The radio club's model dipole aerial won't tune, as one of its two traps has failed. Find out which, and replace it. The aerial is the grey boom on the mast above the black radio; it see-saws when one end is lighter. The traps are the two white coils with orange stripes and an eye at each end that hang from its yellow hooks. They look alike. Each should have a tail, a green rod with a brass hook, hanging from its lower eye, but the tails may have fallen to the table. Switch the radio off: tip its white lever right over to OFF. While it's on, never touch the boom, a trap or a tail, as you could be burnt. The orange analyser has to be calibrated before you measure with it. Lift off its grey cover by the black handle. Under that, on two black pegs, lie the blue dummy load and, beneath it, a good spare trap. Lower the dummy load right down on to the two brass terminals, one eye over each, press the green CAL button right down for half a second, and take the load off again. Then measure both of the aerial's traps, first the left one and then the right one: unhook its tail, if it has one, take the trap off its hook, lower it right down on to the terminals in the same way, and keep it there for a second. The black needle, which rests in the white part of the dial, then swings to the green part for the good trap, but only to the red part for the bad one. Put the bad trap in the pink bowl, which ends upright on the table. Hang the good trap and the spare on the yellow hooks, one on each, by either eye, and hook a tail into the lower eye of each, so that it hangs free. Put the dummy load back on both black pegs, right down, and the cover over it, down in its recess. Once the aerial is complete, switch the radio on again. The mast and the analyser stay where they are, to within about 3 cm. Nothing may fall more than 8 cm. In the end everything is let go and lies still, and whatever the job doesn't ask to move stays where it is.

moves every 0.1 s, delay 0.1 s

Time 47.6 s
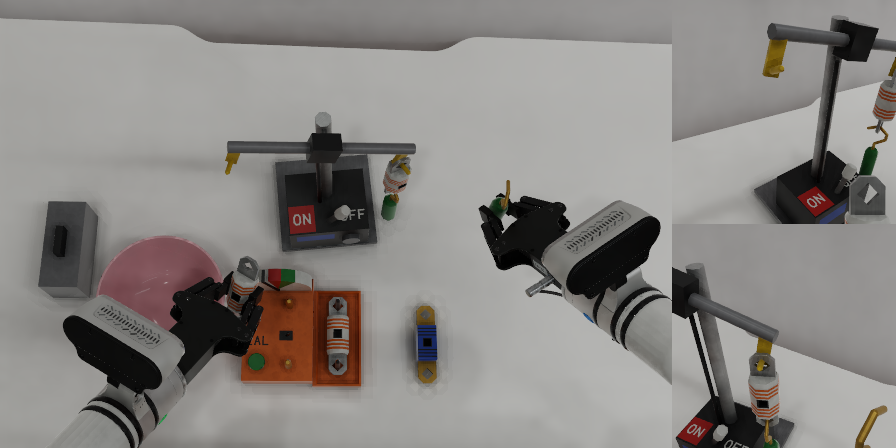C571 R541720327453558567582500557017e613644241 L475725305542559569588493452026e436677196

L492515494486495507490
L494513496486492507490
L496513497486492507490
L500512498487494507490
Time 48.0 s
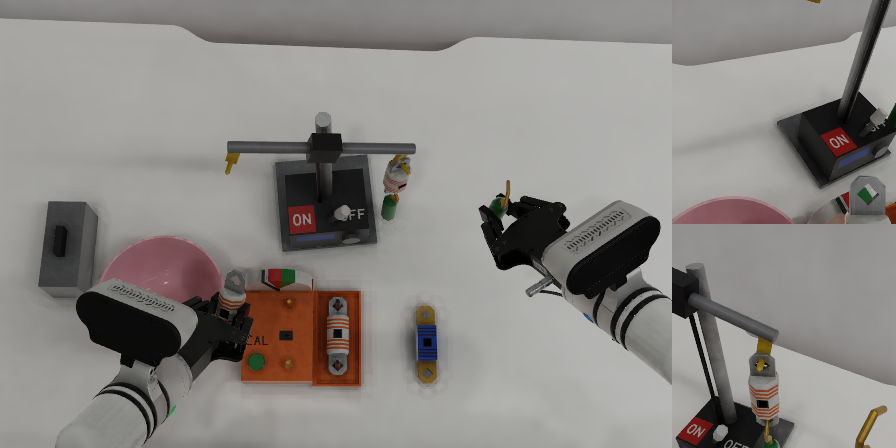C571 R541720327453558567582500557017e613644241 L472732302528577557593492465026e435681206

L502513498486494506490e483512554
L506514498485494506490e486509562
L507513500485494507490
L511512500485494506490
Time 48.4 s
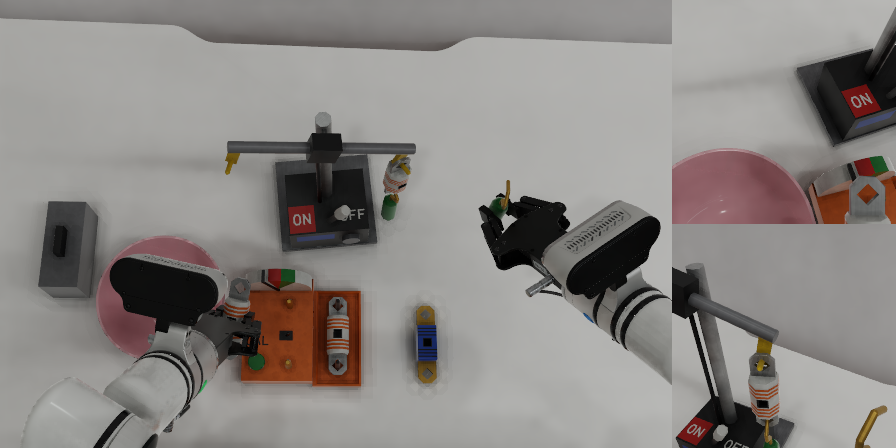C571 R541720327453558567582500557017e613644241 L473739301515590541597494478026e432684228

L516512500484494504490e506492563
L517512501484494504490e509486561
L516511502484494505490
L510506502491497503490
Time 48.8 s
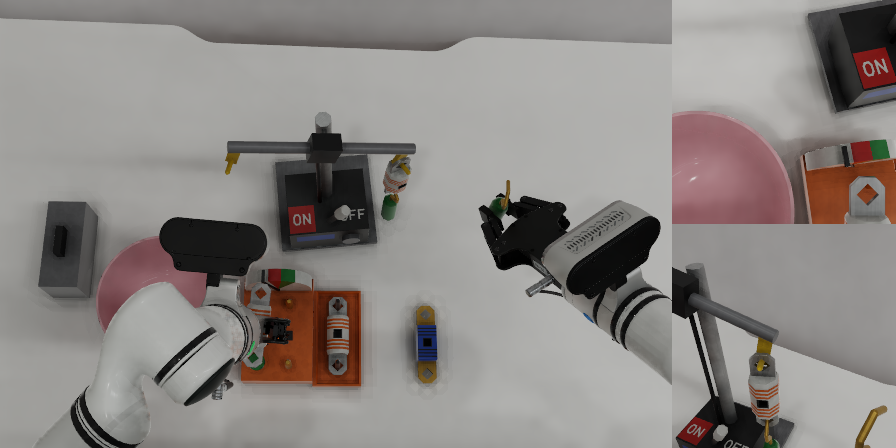C571 R541720327453558567582500557017e613644241 L479744300506598519600496491026e436681250

L511505500492498502490
L511508499490495502490e510484530
L512507501490496502490e510482530
L505503502495498502490
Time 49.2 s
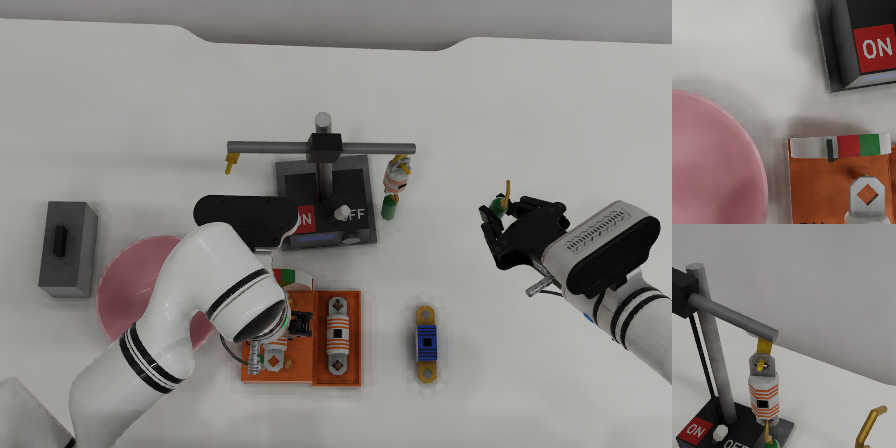C571 R541720327453558567582500557017e613644241 L484747299502600506600498496026e442676260

L502504502498499501490
L502506500498499501490
L503507500497499500490e496490514
L504506500497499500490e494488516
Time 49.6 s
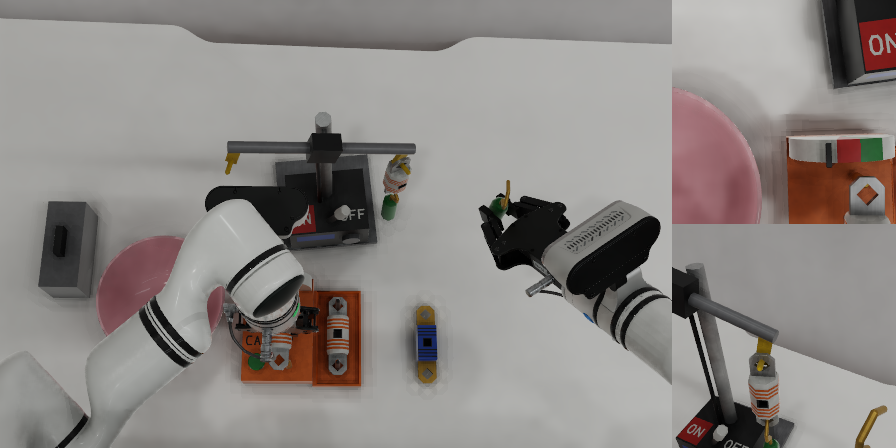C571 R541720327453558567582500557017e613644241 L486749298502600502600498498026e444673265

L500506503
L502506502498499501490
L502504500e499492510
Le496493508
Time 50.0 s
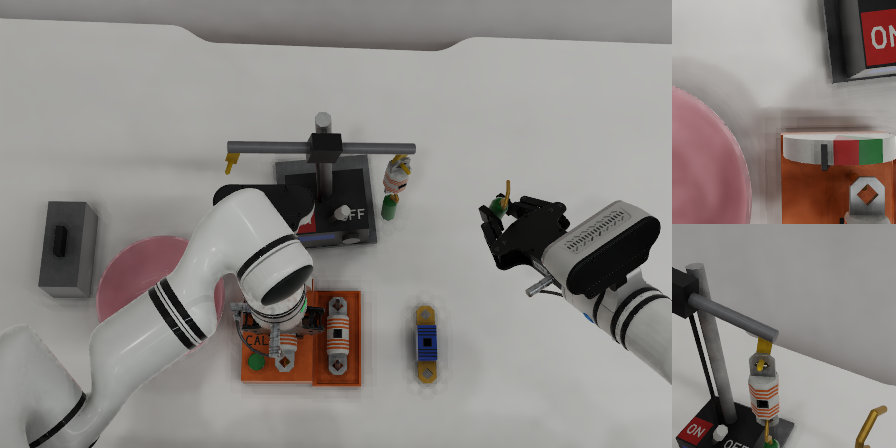C571 R541720327453558567582500557017e613644241 L487751299501600499600499500026e443670268

L498500502
hold
hold
hold
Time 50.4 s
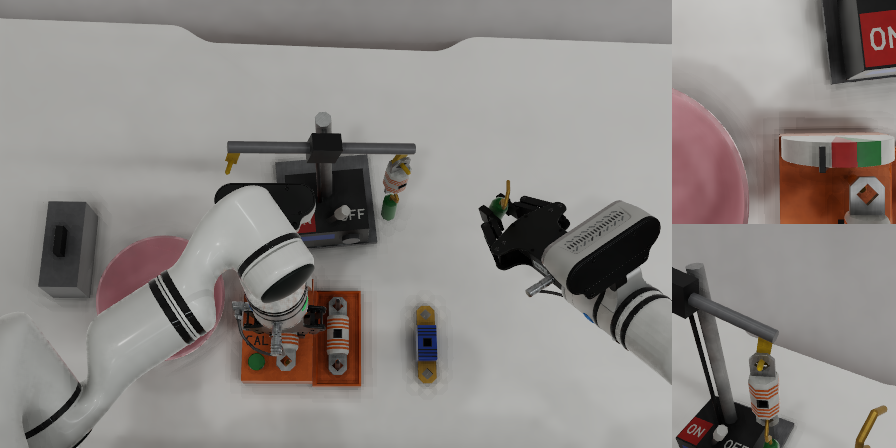C571 R541720327453558567582500557017e613644241 L486751299500600500600500499026e443669270

hold
hold
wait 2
L500502501500499500490
L500503501
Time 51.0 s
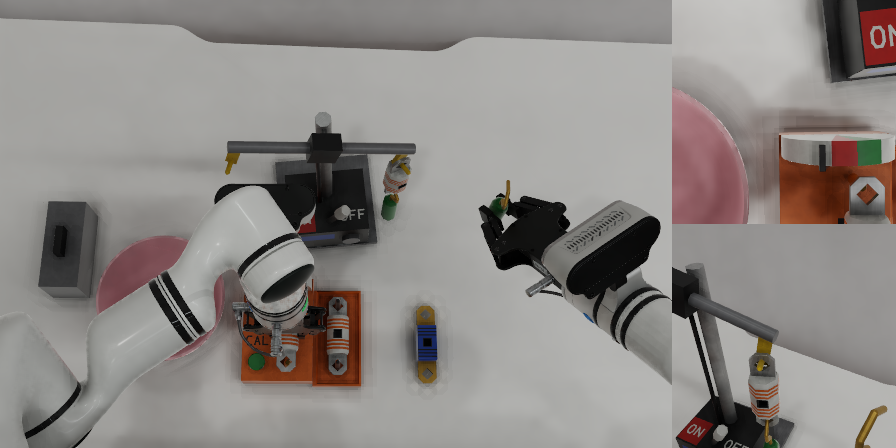C571 R541720327453558567582500557017e613644241 L486752299500600500600500500026e442669270

L500506500
L501507500e497493507
L501505499e495491510
L499504502
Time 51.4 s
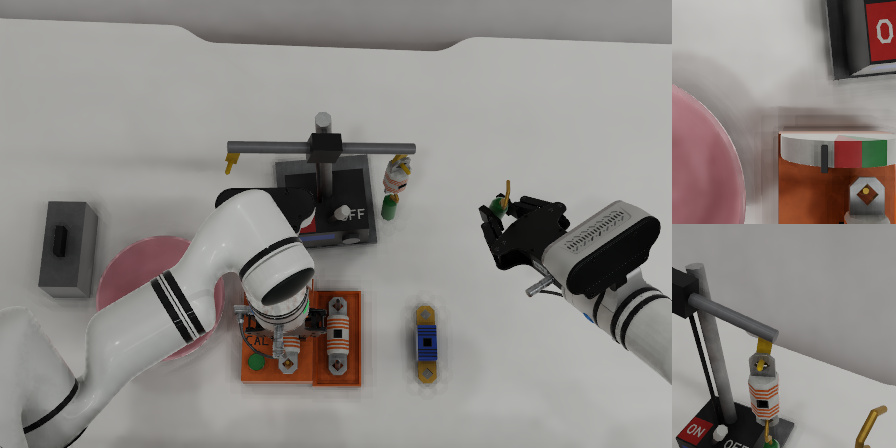C571 R541720327453558567582500557017e613644241 L486754299500600499600500501026e442668271

L500506502
L500507500
L500507499e499495505
L500506499e498493507
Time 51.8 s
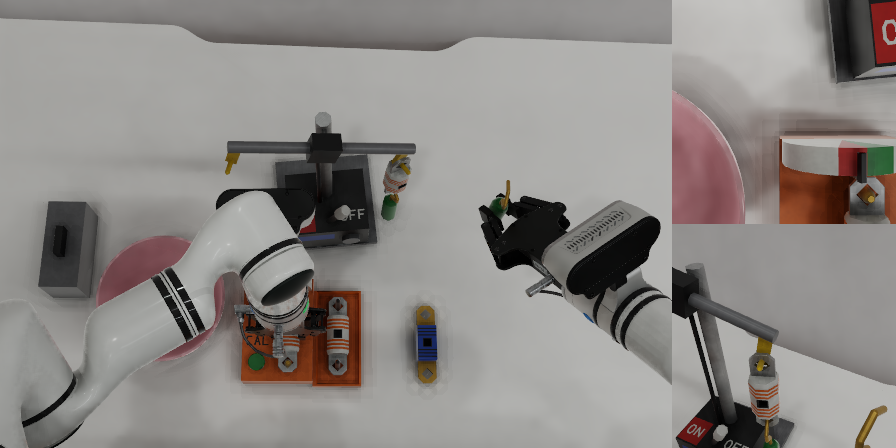C571 R541720327453558567582500557017e613644241 L486757299500600499600500501026e442667272

L499502501
hold
hold
hold
